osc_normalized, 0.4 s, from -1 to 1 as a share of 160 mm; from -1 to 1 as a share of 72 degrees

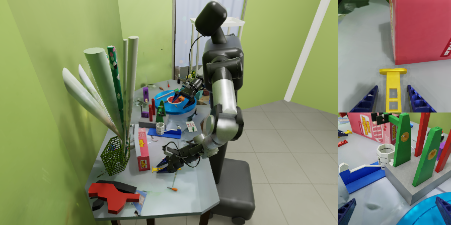R 236 -66 128, 51 78 -37, 84 -54 2, 103. L 263 420 10, 84 23 -49, 27 -96 0, 40. Camera 58 1124 886, 17 -81 -57, -98 -20 0

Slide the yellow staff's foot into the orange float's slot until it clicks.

[0.000, 0.000, 0.000, 0.000, 0.000, 0.000, -1.00, 0.006, 0.003, -0.012, 0.000, 0.000, 0.000, 0.24]
